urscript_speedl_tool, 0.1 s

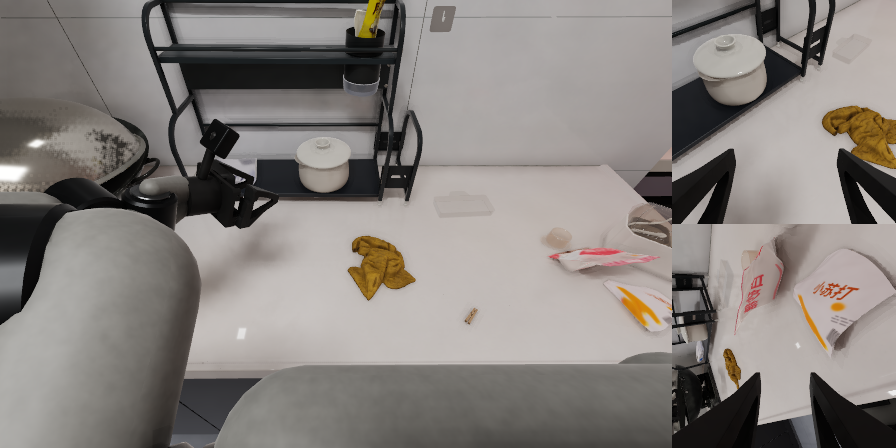R 638 435 225, -49 56 67, 40 82 -40, 33. L -134 340 410, 63 44 65, 72 0 -70, 70. Base. Camera 550, 0 72 69, 100 0 0

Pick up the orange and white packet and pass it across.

speedl(in_tool([-0.047, 0.172, 0.049, -0.22, -0.24, 0.36]), a=5) # right
rq_move(164) # right
speedl(in_tool([0.000, 0.000, 0.000, 0.00, 0.00, 0.00]), a=5) # left
rq_move(56) # left
set_base([0.000, 0.000, -0.01])
